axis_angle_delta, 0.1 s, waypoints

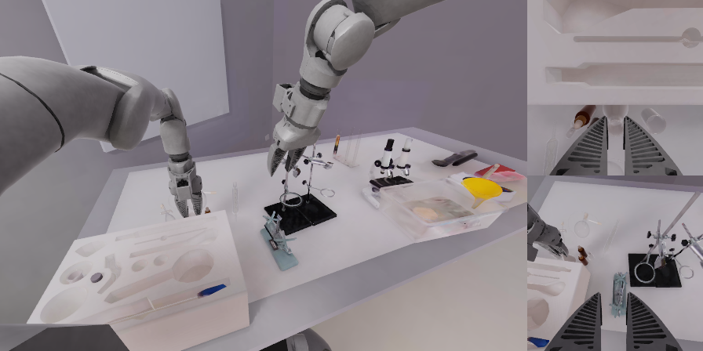R 279 -21 362, 40 19 -90, 45 -89 1, 44. L 359 282 123, 4 2 -100, -31 95 1, 27. Base. Camera -236 23 636, 87 0 -50, 0 -100 0

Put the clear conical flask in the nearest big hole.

right position: 0.0 -0.1 0.0; rotation: 0.73 0.53 0.43 0.7; gripper: 4.5
left position: 0.0 -0.2 6.4; rotation: -0.99 0.11 0.06 0.5; gripper: 2.1
base: -0.1 0.0 0.0
